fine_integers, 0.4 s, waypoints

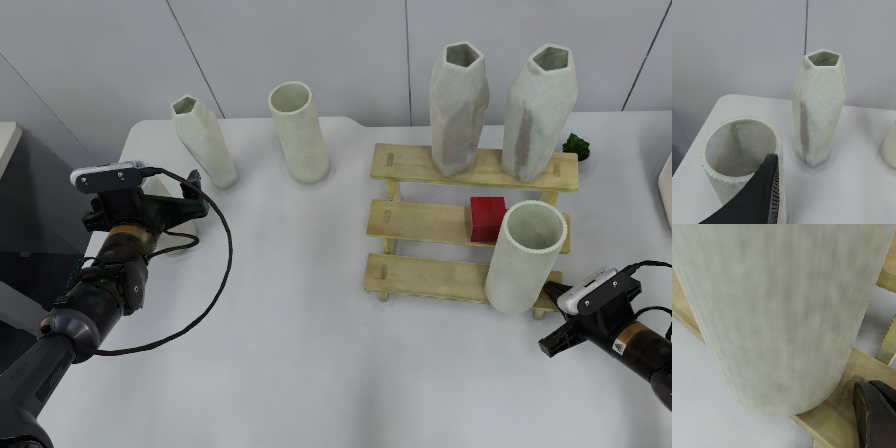R 344 -190 65, 71 51 -49, 60 -80 2, 0. L 415 375 260, 90 15 -40, 16 -99 0, 97. Camera 5 -2 862, 49 17 -86, 8 -99 -14
34419,-19046,6545,-23457,-7913,-13870,0,41491,37459,26024,-25503,-2041,-16666,9673

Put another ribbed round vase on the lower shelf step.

33108,-19888,4003,-24330,-7822,-12643,0,40459,44743,22124,-25018,-4271,-15415,9732
